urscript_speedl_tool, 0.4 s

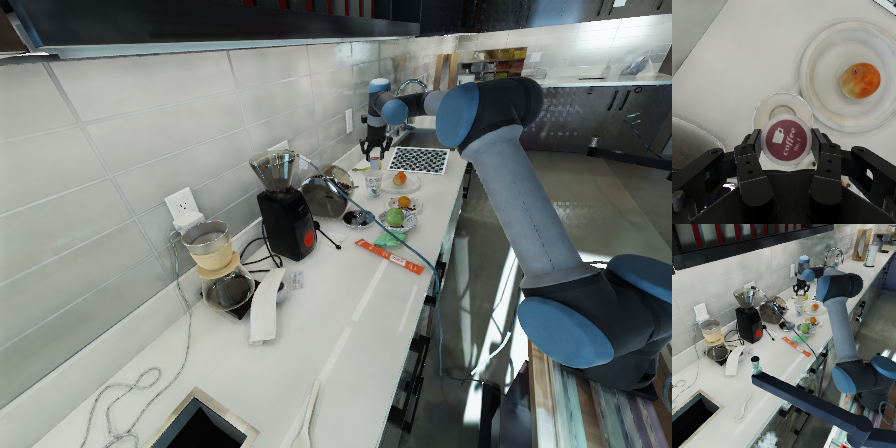R 133 398 1118, -4 97 24, 99 0 16, 47. Camera 591, -5 54 84, 100 8 0

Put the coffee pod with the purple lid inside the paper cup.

speedl(in_tool([0.006, 0.000, 0.013, -0.01, 0.00, 0.04]), a=5)
rq_move(233)
